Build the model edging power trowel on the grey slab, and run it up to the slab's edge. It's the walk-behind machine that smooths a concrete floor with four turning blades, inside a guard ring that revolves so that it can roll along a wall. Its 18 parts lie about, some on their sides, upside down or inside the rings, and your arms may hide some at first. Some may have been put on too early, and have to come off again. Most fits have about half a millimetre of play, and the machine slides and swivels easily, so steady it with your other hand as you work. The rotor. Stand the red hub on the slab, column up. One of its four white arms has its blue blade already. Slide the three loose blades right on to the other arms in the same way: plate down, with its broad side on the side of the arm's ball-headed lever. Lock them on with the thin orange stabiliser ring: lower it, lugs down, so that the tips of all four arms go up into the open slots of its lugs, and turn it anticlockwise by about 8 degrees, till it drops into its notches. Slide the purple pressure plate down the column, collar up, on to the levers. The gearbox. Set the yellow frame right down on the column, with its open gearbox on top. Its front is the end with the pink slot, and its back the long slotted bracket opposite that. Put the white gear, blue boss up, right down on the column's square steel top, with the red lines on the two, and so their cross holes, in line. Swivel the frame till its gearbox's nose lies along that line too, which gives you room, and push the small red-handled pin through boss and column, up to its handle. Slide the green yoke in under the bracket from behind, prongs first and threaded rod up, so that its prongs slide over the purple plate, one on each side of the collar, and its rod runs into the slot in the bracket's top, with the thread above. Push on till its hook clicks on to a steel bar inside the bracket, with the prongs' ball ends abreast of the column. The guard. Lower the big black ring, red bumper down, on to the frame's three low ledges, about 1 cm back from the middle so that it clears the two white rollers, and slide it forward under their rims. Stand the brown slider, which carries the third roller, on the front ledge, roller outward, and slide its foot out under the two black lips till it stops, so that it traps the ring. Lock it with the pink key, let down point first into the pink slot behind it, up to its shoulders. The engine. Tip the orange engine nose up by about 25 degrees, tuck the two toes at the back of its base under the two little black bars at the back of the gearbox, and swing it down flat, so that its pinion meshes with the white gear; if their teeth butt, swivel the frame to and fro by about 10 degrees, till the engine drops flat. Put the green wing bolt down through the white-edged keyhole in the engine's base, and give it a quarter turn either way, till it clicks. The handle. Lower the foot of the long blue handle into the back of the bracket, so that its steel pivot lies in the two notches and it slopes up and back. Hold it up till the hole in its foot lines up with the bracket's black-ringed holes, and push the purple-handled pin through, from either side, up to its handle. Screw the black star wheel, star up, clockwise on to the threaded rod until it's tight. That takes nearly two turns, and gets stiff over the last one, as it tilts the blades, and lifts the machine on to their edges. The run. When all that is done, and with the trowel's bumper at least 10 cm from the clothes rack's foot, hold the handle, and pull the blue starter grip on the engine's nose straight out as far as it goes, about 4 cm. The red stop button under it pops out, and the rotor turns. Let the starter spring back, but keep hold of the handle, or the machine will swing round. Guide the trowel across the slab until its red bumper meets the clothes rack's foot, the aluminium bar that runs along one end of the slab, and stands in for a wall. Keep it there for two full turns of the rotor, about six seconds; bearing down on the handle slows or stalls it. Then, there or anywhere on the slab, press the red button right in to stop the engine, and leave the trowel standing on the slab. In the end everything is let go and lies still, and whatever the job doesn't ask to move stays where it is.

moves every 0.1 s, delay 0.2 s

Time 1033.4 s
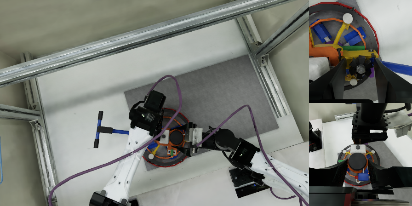C579 R517700257404526512512499599062 L493709259499600500401499515050

hold
L501500501501481500500
L501500501500462499500
L500500501500446499500
L499500500500437499500
L499499500500433499500
